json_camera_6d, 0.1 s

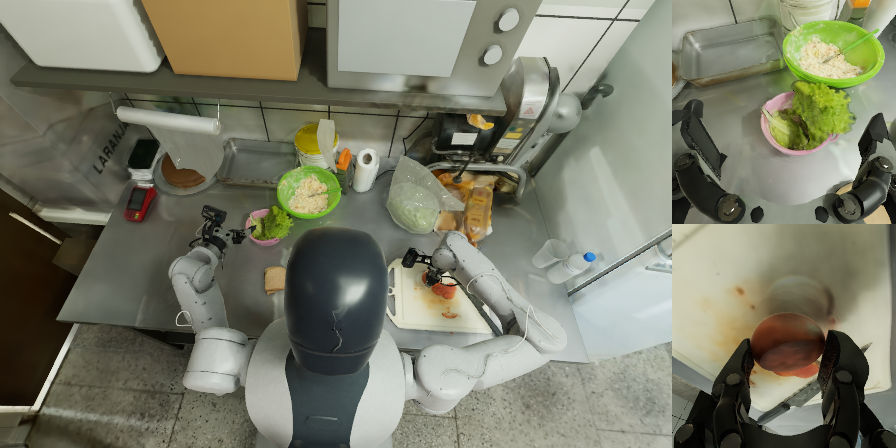R 356 205 1179, -1 52 85, 50 -73 46, 62. L -331 -15 1068, 33 -64 69, 94 31 -15, 121. Camera 1167, 1 -51 -86
{"right": {"position": [0.356, 0.205, 1.179], "rotation": [-0.864, -0.436, 0.254, 0.504, -0.732, 0.459], "gripper": 0.062}, "left": {"position": [-0.331, -0.015, 1.068], "rotation": [0.117, -0.699, -0.705, 0.937, 0.313, -0.155], "gripper": 0.121}}

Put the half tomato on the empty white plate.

{"right": {"position": [0.357, 0.197, 1.170], "rotation": [-0.863, -0.440, 0.251, 0.506, -0.735, 0.452], "gripper": 0.060}, "left": {"position": [-0.331, -0.015, 1.068], "rotation": [0.117, -0.699, -0.705, 0.937, 0.313, -0.155], "gripper": 0.121}}
